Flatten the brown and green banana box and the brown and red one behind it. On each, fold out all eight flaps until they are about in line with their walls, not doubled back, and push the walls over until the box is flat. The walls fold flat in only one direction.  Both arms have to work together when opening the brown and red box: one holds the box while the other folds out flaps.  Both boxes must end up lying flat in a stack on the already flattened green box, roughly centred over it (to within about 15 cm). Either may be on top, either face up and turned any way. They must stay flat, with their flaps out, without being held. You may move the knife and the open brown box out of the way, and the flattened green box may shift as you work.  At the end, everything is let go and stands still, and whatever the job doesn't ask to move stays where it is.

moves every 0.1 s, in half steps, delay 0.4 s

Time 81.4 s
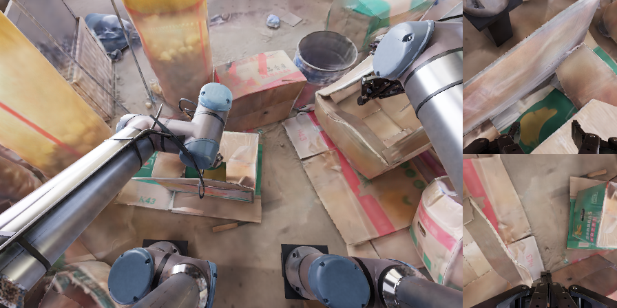C565 R593614344486598515401485506000 L471664319476597496436487576070

L507530529513556502500
L508530530513560502500
L505524524511548501500
L506522522511550501500
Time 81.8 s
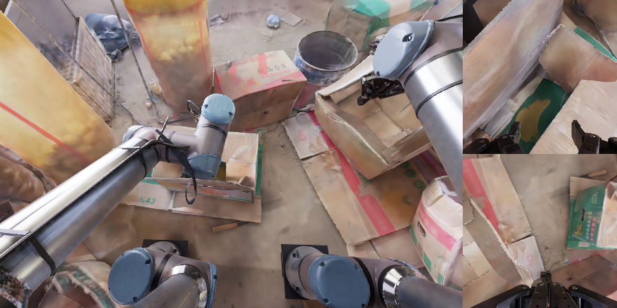C565 R593614344486598515401485506000 L472667322476597507455483588070

L506522522511550501500
L503518516508540501500
L502518517510544502500
L502518517510546502500
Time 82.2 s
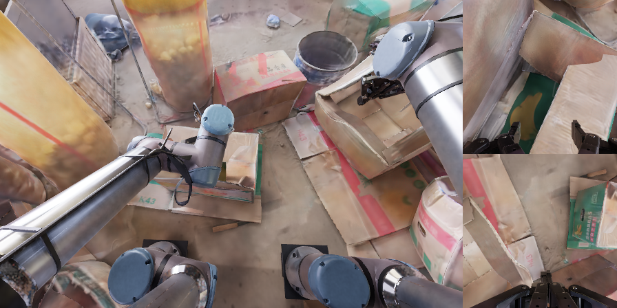C565 R593614344486598515401485506000 L473670326478596517476478595070

L502516514508540501500
L502516514509532498500
L501516513509522495500
L501516513508516493500
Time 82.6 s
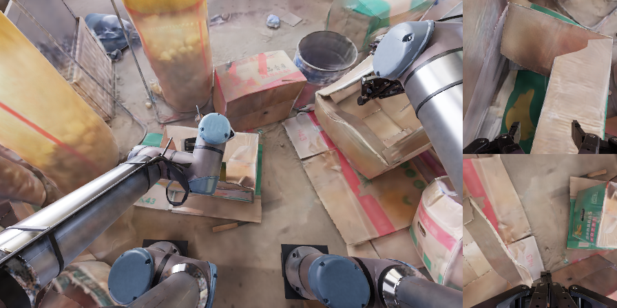C565 R593614344486598515401485506000 L473673328481595525494474596070

L499516511509512492500
L499516511508510493500
L499514511508508493500
L499512508506508492500
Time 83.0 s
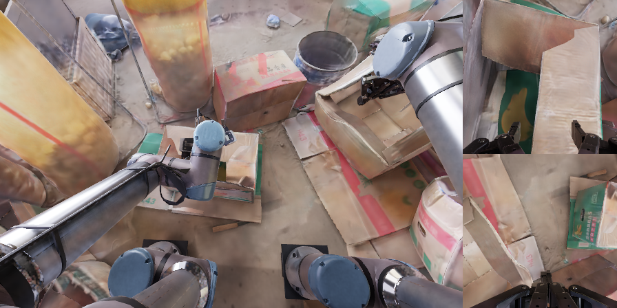C565 R593614344486598515401485506000 L473674330486594530506470595070

L499512508505508493500
L501510507505506493500
L500510506505506493500
L498508504506504492500
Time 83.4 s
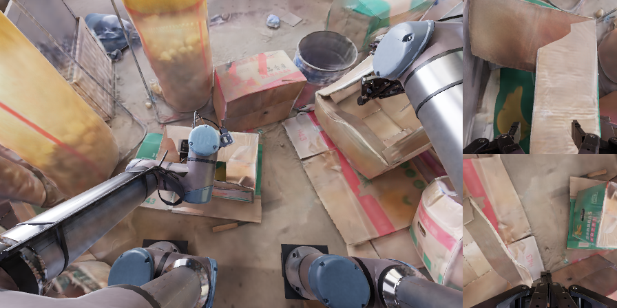C565 R593614344486598515401485506000 L473676331490593534509467594070

L497508503506504492500
L494506502506504492500
L494506502506504492500
L494506502508504491500
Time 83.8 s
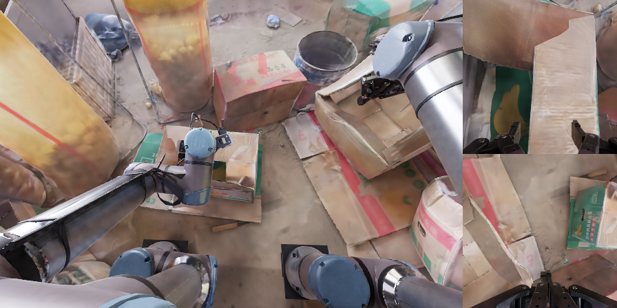C565 R593614344486598515401485506000 L473677332494593536511464593070

L496506501508504491500
L496506501508504491500
L496506501508504491500
L496506501506504492500
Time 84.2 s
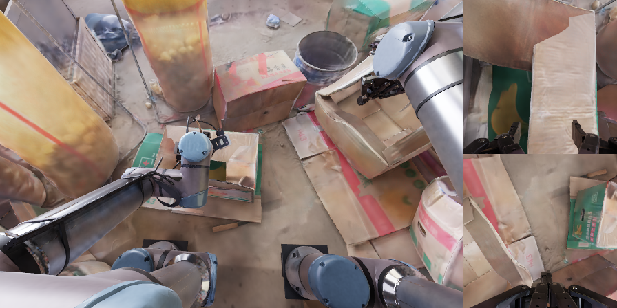C565 R593614344486598515401485506000 L472678332497592539511461592070

L496506501506504492500
L496504501505502493500
L497504500503502495500
hold
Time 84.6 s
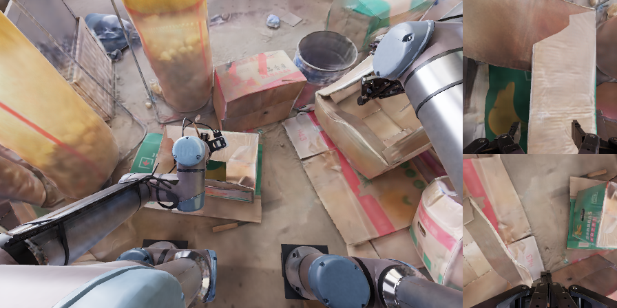C565 R593614344486598515401485506000 L472679332502591542511458590070

hold
hold
hold
hold
